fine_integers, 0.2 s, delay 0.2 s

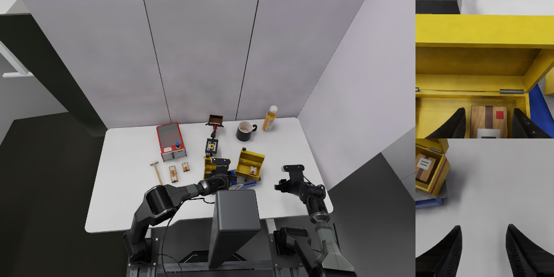R 212 -325 177, 52 2 -86, 3 -100 0, 40. L 297 -50 105, 54 -10 -83, -16 -99 1, 41. Camera -127 34 1072, 55 -3 -84, -5 -100 0
21242,-32462,17658,-30137,-414,-8418,4028,29711,-5019,10453,29457,-2397,8838,4115

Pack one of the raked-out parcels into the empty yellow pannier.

21215,-32460,17643,-30142,-418,-8396,3952,29761,-4834,9552,29593,-2428,8724,3558
